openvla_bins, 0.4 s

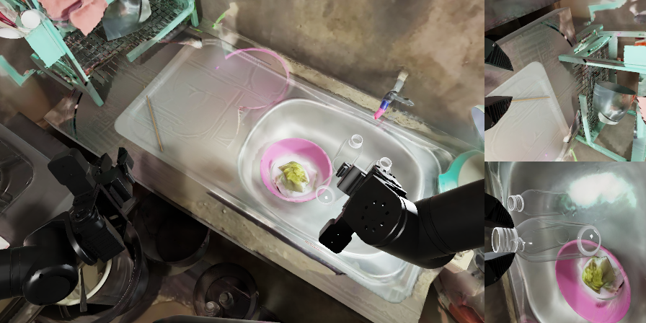R 255 28 791, 19 -17 97, -83 -55 6, 27. L -283 -10 773, -17 -55 82, 93 -37 -6, 30. Camera 986, 0 -43 -90

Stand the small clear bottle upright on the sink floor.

153 143 128 128 144 85 0 128 128 128 128 128 128 81
